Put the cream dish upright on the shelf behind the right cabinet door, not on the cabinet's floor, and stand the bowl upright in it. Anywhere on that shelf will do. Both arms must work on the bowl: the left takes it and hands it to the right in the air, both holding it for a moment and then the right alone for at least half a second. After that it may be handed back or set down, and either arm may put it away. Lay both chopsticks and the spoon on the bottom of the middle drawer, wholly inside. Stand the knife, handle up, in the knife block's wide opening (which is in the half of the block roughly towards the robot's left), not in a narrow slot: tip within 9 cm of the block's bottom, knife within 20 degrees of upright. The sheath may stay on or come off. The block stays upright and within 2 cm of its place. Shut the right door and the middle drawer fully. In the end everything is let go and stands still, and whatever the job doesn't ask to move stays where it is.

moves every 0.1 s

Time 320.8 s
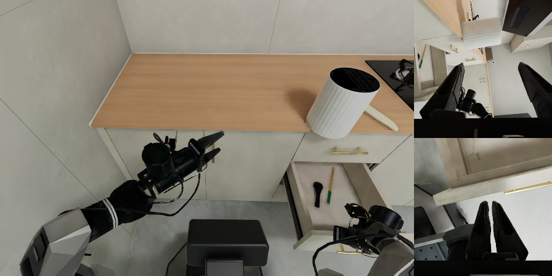C547 R612692302510593535597499475005 L506605339579499561508401488074

R497517476496499501492
R496516478496500501500
R497522489
R500531496
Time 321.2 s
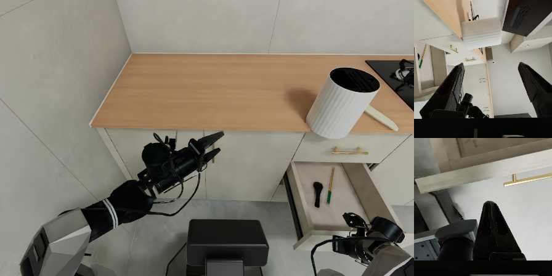C547 R612699296511594533597497476000 L506605339579499561508401488074

R497526495
R495523503499501503500
R499521515503500501500
R498517522503499501500
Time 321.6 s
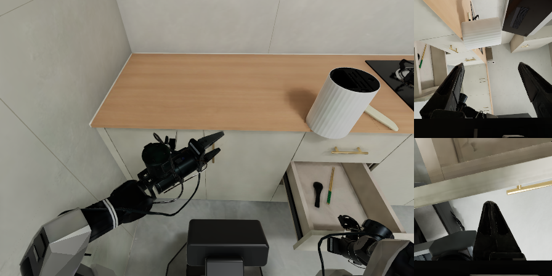C547 R612707299511593536597498474000 L506605339579499561508401488074

R496510523503499501500
R498503532506498499500
R499502538508498499500
R501498543510497498500
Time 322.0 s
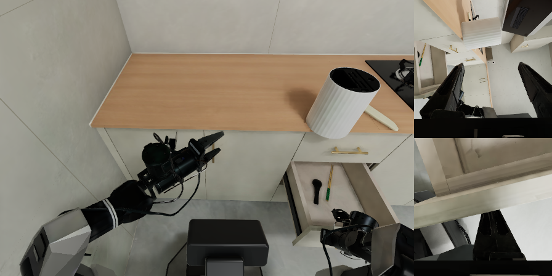C547 R611709308512591540596499473000 L506605339579499561508401488074

R502496546511497498500
R502497545510498498500
R503498546511498497500
R502498533508498498500
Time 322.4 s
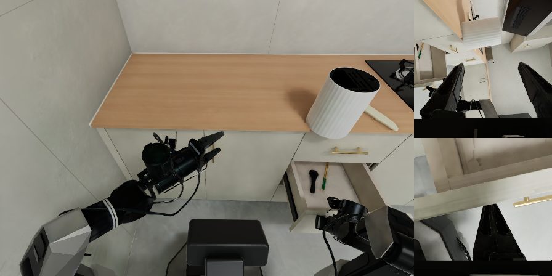C547 R612709323514585550597499475000 L506605339579499561508401488074

R502498533508499498500
R502499536508500498500
R501500543509499498500
R501497533507498499500
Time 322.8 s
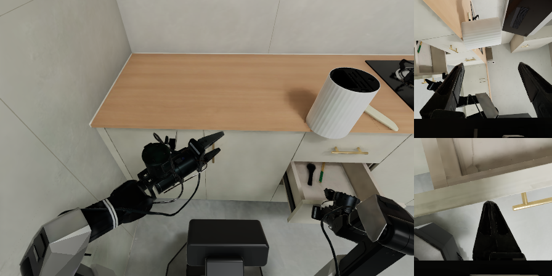C547 R612709334516581557597499474000 L506605339579499561508401488074

R501497534508498498500
R501498536508500498500
R500500543509499498500
R500498534508498499500
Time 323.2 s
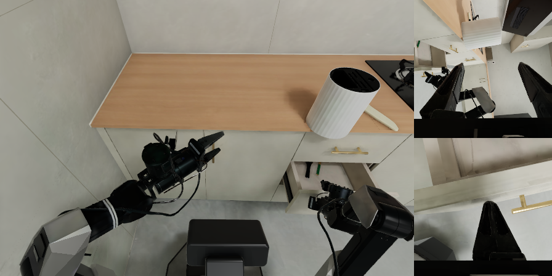C547 R613709346518575564597499475000 L506605339579499561508401488074

R500497535509499499500
R500498536508500498500
R500500542509499498500
R499498533508499499500
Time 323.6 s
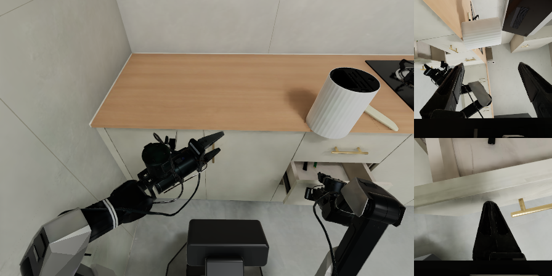C547 R614708357519568570597499474000 L506605339579499561508401488074

R499498533508499499500
R500499534508499498500
R500500537508499498500
R499499532507499499500
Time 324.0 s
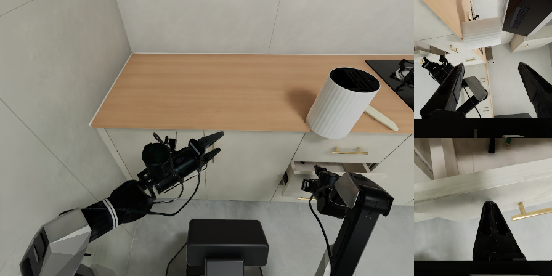C547 R614708368520562576597499475000 L506605339579499561508401488074

R499499527506500499500
R499499522505500499500
R499499520505499499500
R499499518505499500500
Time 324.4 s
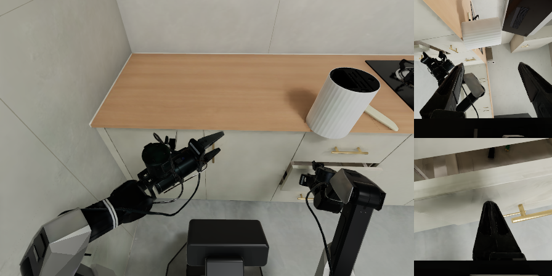C547 R615708375521557579597499475000 L506605339579499561508401488074

R499499515504500500500
R499498513503500500500
R499498512503500499500
R499498512503500499500
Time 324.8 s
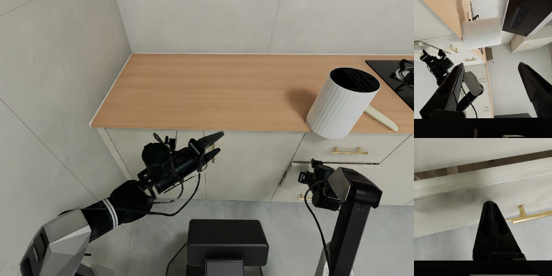C547 R615708379522555580597499475000 L506605339579499561508401488074

R499498513504499500500
R499498510503499500500
R499498507
R499498505
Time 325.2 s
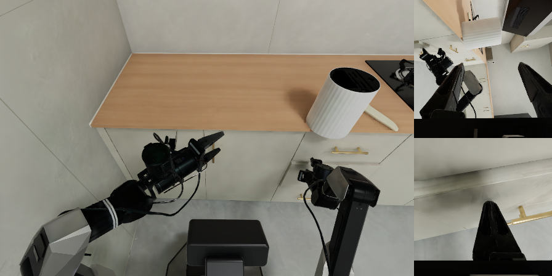C547 R615708381522554581597499475000 L506605339579499561508401488074

R499498504
R499498504
R499498504
R499498503
R499498502
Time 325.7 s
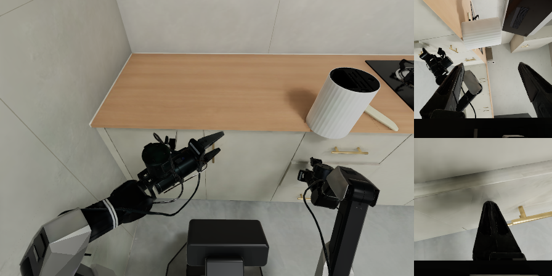C547 R615708381522554582597499475000 L506605339579499561508401488074

R499498502
R499498501
R499499501
hold
hold
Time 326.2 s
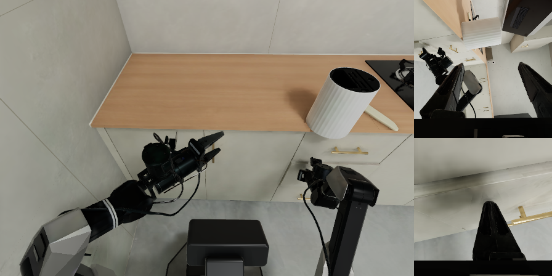C547 R615708382522553582597499475000 L506605339579499561508401488074

R500499503
R500500506502500500500
R500500506
R500499507
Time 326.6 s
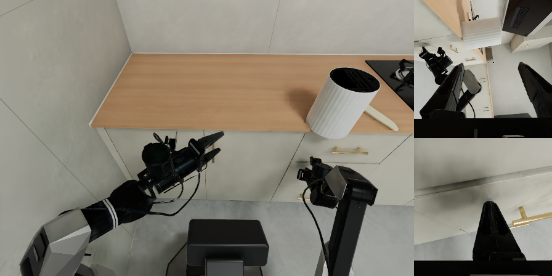C547 R615708383522552583597500475000 L506605339579499561508401488074

R500500507501500499500
R500500506
R500500506502500499500
R500499509
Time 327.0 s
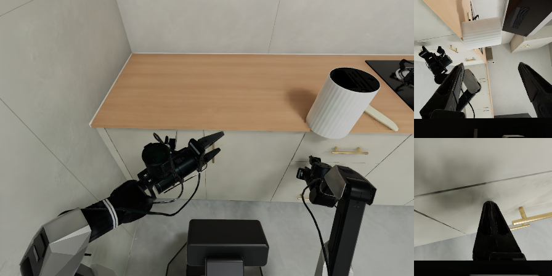C547 R615708384522551583597499474000 L506605339579499561508401488074

R501499509
R500500500500500500500
R500500500
hold
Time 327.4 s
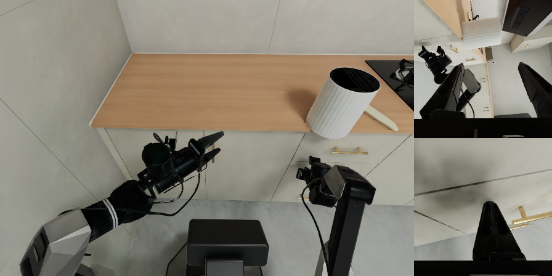C547 R615709384523552582597499474000 L506605339579499561508401488074

hold
hold
R502494490500500500514
R505489479500500500508
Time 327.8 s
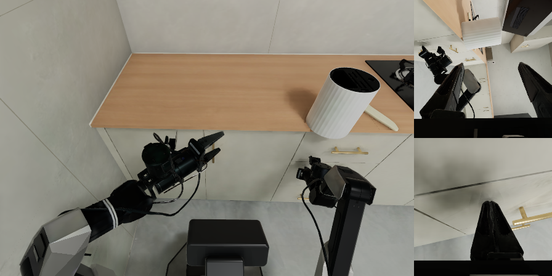C547 R614707383522550584597499475006 L506605339579499561508401488074

R509483469499500500513
R513483463498501500507
R514482462499501500505
R510489474
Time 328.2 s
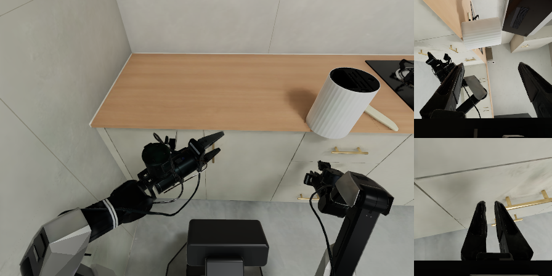C547 R617700372521550584597500476015 L506605339579499561508401488074

R518480476500500499510
R526469474502497499510
R538455478505497500514
R542451486506496500509
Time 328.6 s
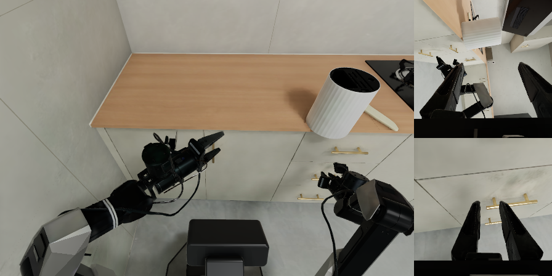C547 R625688366513546588599501484030 L506605339579499561508401488074

R544449493507496499512
R545450494507496499508
R543453494506495499512
R543454494506495499508
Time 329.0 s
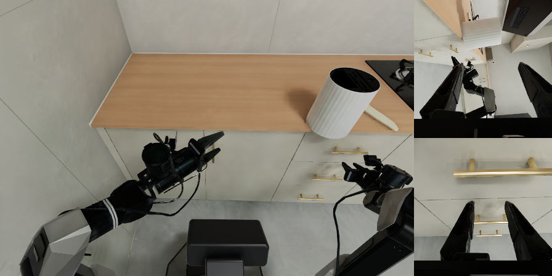C547 R640669365504537593600501495044 L506605339579499561508401488074

R543454495506496500512
R543455495506496500508
R543457495506495500512
R544461495505495500509
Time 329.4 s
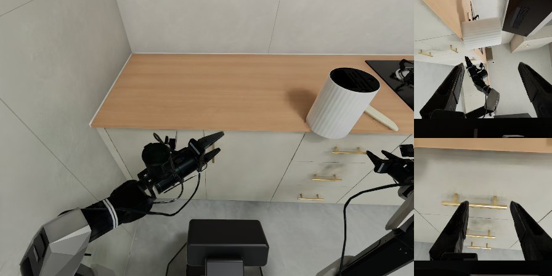C547 R654649364495526596600500506058 L506605339579499561508401488074

R543462502505495501512
R541462508505495501508
R531470525503496501508
R523477539502497501505
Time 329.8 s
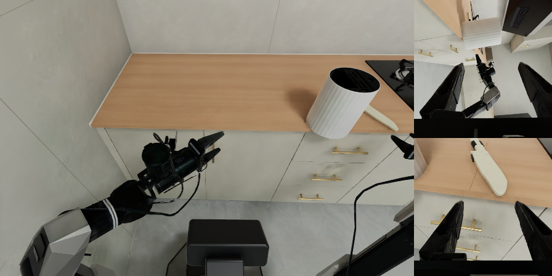C547 R666630370488518598599497513070 L506605339579499561508401488074

R510492537500498502500
R505506527498500502500
R503511516497501503500
R503509512497501503500
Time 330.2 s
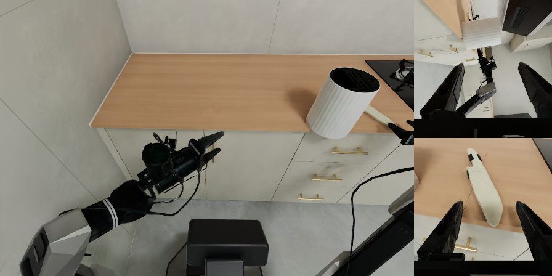C547 R667628380486517597599497515071 L506605339579499561508401488074

R502507509498501502500
R502507508
R503508507498501502500
R503507507498501502500
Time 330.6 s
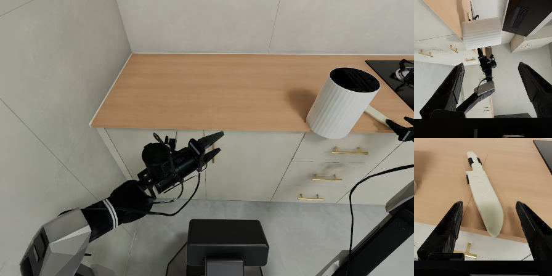C547 R667627383486517598599497515071 L506605339579499561508401488074

R503507507498501502500
R503508505497501502500
R503509502497501502500
R504509500498501502500
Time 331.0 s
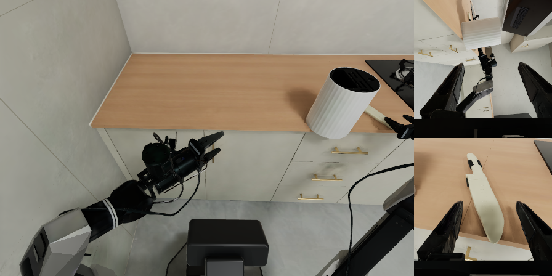C547 R666626385486517597599497515071 L506605339579499561508401488074

R504509500498501502500
R503509499498501502500
R503508499498501502500
R503506499
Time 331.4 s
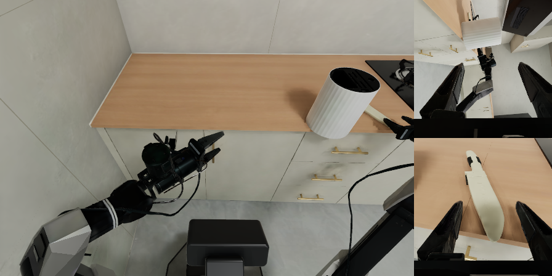C547 R667628385485518597599499515071 L506605339579499561508401488074

R502502499
R502502499
R501501500
hold
R500505507
R499510514
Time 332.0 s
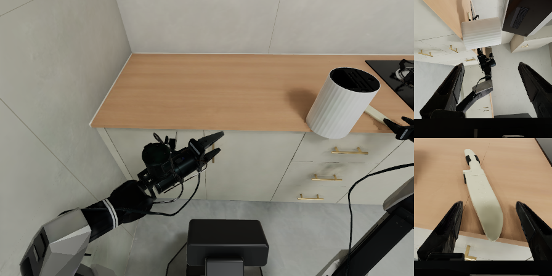C547 R667629386487519597599499514071 L506605339579499561508401488074

R498515518
R496518519
R497518513
R497517508
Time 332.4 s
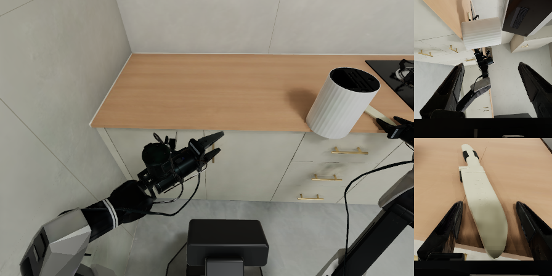C547 R667635392486518597599499514071 L506605339579499561508401488074

R498510503499500501460
R498503501499500500460
R499501501499500500460
R499501501500500500460
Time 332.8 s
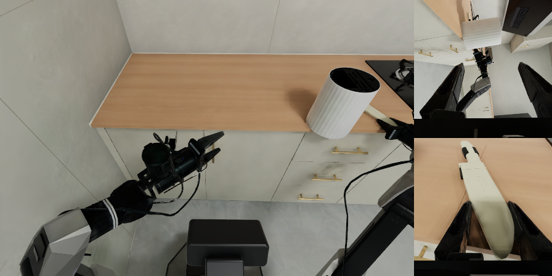C547 R667636392486518597599499514049 L506605339579499561508401488074

R499503501500500500460
R499502500500500500460
R499496498
R500490497
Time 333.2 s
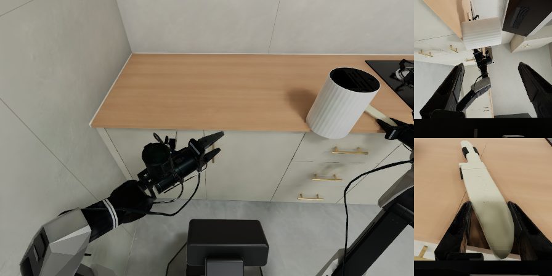C547 R666636392486519597599500514049 L506605339579499561508401488074

R501486493
R502481490
R503479487
R503477487503499498490
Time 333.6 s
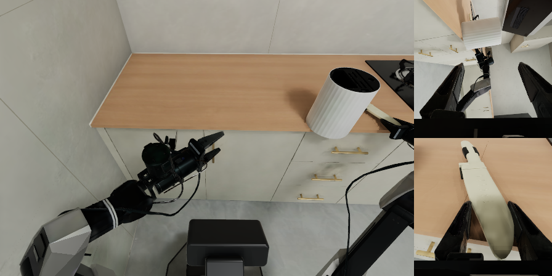C547 R667632389486521597599502514049 L506605339579499561508401488074

R502483492502499498490
R501490497502500498490
R501494499
R500497499
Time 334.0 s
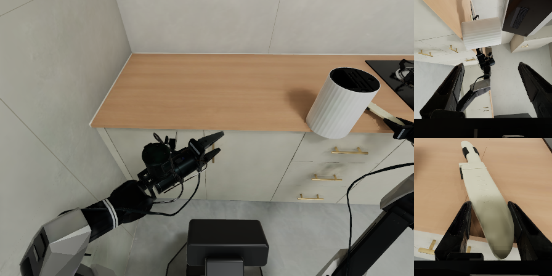C547 R667631387486521597599502514049 L506605339579499561508401488074

R499492499502500498490
R499489498503500497490
R499490498502500498490
R499495499
